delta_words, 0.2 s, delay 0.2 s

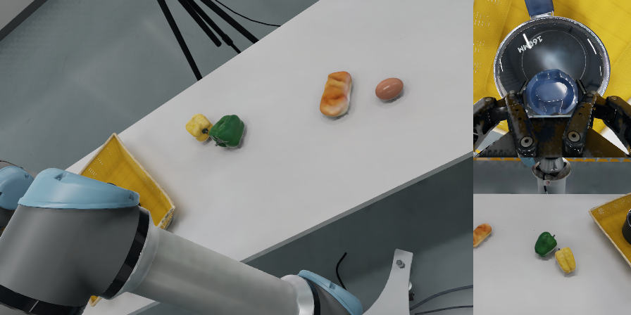R -813 623 336, 0 100 0, 35 0 94, 62. Camera 760, -44 77 46, 87 50 0

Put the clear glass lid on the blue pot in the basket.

R right 0 tipaway 0 open 27
